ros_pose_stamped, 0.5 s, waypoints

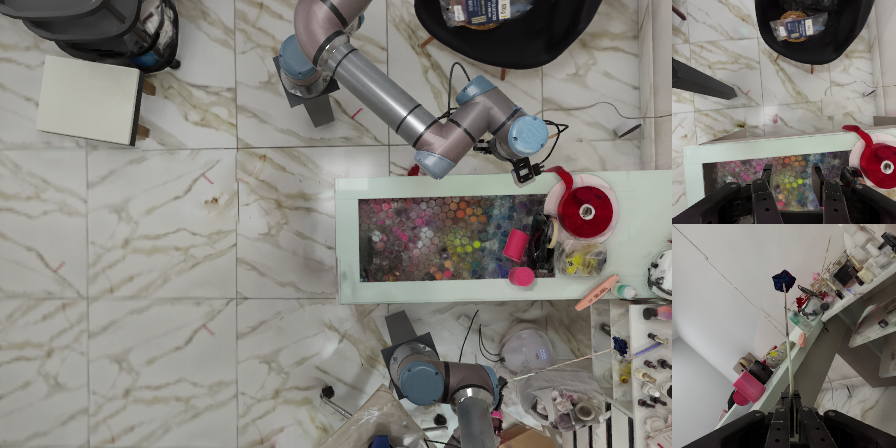R 229 -601 40, 81 58 -9, 34 -60 -73, 6. L 366 44 402, 0 0 -100, 91 -42 0, 43. Camera 0 10 1981, -4 0 -100, 94 -35 -4
right_pose: {position: {x: 0.2291, y: -0.6011, z: 0.0398}, orientation: {x: -0.736, y: 0.072, z: -0.506, w: 0.444}}
right_gripper: {position: 0.0059}
left_pose: {position: {x: 0.3663, y: 0.0443, z: 0.4021}, orientation: {x: 0.842, y: 0.540, z: 0.000, w: 0.001}}
left_gripper: {position: 0.0434}

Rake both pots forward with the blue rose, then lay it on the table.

right_pose: {position: {x: 0.2441, y: -0.5859, z: 0.0675}, orientation: {x: -0.643, y: -0.038, z: -0.603, w: 0.471}}
right_gripper: {position: 0.0000}
left_pose: {position: {x: 0.3663, y: 0.0445, z: 0.4022}, orientation: {x: 0.842, y: 0.540, z: 0.000, w: 0.001}}
left_gripper: {position: 0.0438}
